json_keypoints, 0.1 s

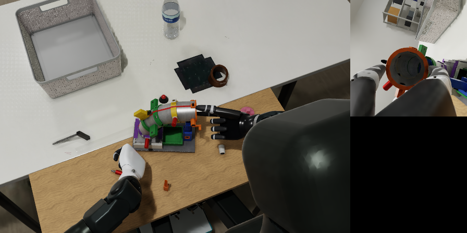R 455 -74 174, 68 74 2, 22 -18 -96, 61, tips -19 32 218, -12 106 212, -21 60 145, -42 70 137, -64 81 133. L 413 173 31, 15 19 -97, 75 -66 -1, 20, tips 24 98 184, 18 139 182, 26 99 132, 45 106 120, 66 117 112. Camera -4 184 1107, 44 -18 -88, -38 -93 0
{"right": {"points": [373.9, -162.9, 171.9, 445.9, -67.1, 212.9, 464.1, -81.8, 135.4], "thumb": [-18.9, 31.9, 218.1], "index": [-12.5, 106.2, 212.4], "middle": [-21.0, 59.8, 145.1], "ring": [-41.8, 69.9, 136.5], "little": [-63.9, 80.8, 133.4]}, "left": {"points": [394.7, 150.3, 147.5, 427.9, 160.1, 30.9, 398.1, 186.1, 31.4], "thumb": [24.3, 97.6, 183.6], "index": [17.7, 138.8, 181.6], "middle": [26.1, 98.6, 132.1], "ring": [45.3, 106.1, 119.6], "little": [66.2, 116.6, 111.9]}}

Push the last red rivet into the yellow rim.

{"right": {"points": [373.9, -162.9, 171.7, 450.9, -71.2, 191.5, 459.1, -77.7, 156.8], "thumb": [-18.8, 31.9, 218.1], "index": [-12.6, 105.7, 212.4]}, "left": {"points": [394.8, 151.6, 145.7, 431.0, 159.3, 29.0, 394.3, 190.8, 29.7], "index": [17.7, 138.7, 181.6]}}
